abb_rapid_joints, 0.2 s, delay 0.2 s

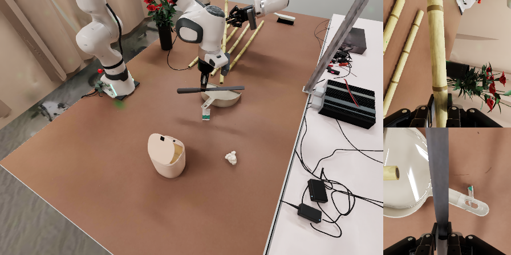R joints 8 7 2 -129 -1 130 -11, 500 -442 149, -7 -3 -100, 37 -93 0, 17. L joints -16 44 -18 -80 -37 75 35, 378 99 228, -87 -32 -38, -30 -27 91, 21. Camera 817 -1084 770, -32 52 -79, 87 49 -3
T_ROB_R: MoveAbsJ [7.7,6.6,1.8,-129.0,-1.2,130.2,-11.2], vmax, fine, tool0;
T_ROB_R: g_MoveTo 16.8;
T_ROB_L: MoveAbsJ [-15.9,43.6,-17.5,-79.7,-37.0,74.8,34.7], vmax, fine, tool0;
T_ROB_L: g_MoveTo 21.1;

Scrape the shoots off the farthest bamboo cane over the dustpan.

T_ROB_R: MoveAbsJ [7.2,1.6,1.6,-123.1,0.2,115.6,-15.6], vmax, fine, tool0;
T_ROB_R: g_MoveTo 0.4;
T_ROB_L: MoveAbsJ [-17.1,39.4,-17.0,-83.0,-34.9,77.9,35.3], vmax, fine, tool0;
T_ROB_L: g_MoveTo 0.3;
